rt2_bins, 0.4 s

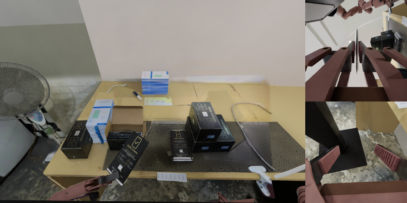R 165 -224 -24, 10 65 -75, 99 -17 -1, 80. L 249 140 160, 17 -90 41, 39 -32 -86, 7. Base. Camera 58 0 688, 76 1 -65, 1 -100 -1

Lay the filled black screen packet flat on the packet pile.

0 128 128 128 128 128 128 1 128 128 128 128 128 128 255 130 112 127
